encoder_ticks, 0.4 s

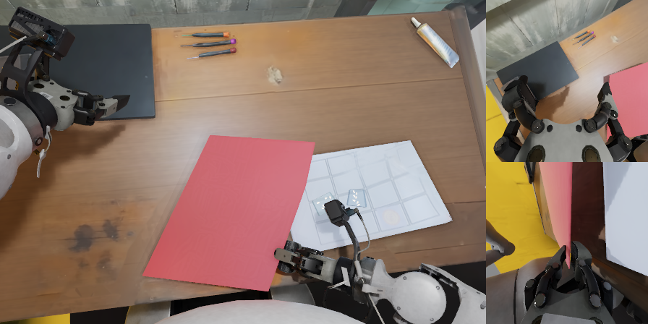R joints -122 -31 63 -115 6 -11 15, 146 -105 52, 33 81 -48, -10 -48 -87, 8. L joints 80 -44 -73 -121 44 4 -52, 443 194 213, 65 -37 -66, -49 -87 1, 119. Camera 188 17 788, 19 -9 -98, -8 -99 8
656,1691,2768,735,2112,1921,2214,8,2953,1545,1216,668,2551,2098,1455,119

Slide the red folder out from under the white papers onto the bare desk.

868,1608,2708,777,2130,2034,2410,0,3008,1541,1176,641,2596,2200,1483,119
